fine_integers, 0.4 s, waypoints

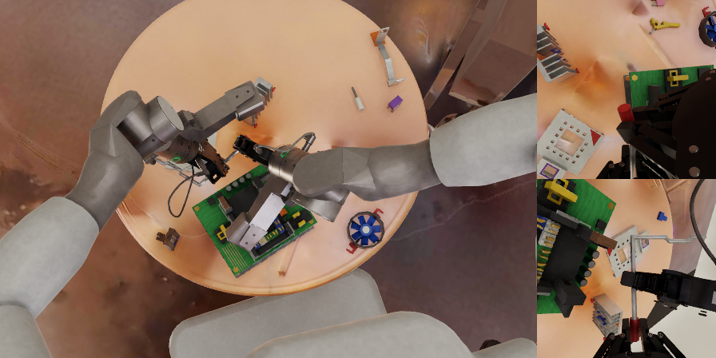R 435 -25 167, 56 31 -77, 53 58 62, 11. L 423 18 130, -10 -34 -93, -97 -19 17, 6. Camera 113 32 1304, 22 -7 -97, -30 -95 0
43454,-2512,16660,10297,24093,7454,1140,42293,1834,13027,21872,-17420,1972,593

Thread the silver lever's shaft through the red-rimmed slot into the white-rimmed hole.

43326,-2569,16841,10294,24103,7475,2547,42278,1882,13064,21876,-17417,1964,0
